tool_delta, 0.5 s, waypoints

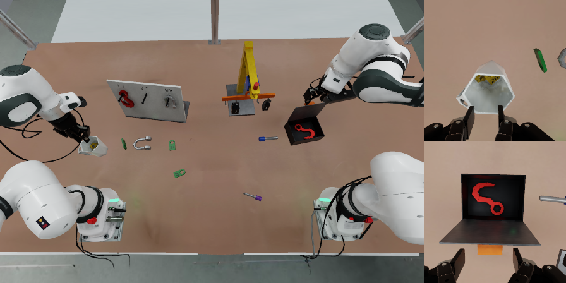R 441 740 472, -1 100 1, -97 -1 -22, 68. L -572 782 307, -1 98 -22, 100 0 -5, 35. Camera 935, -1 93 36, 100 1 0

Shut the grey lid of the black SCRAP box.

R484499516501502504501 L500500500500500500501
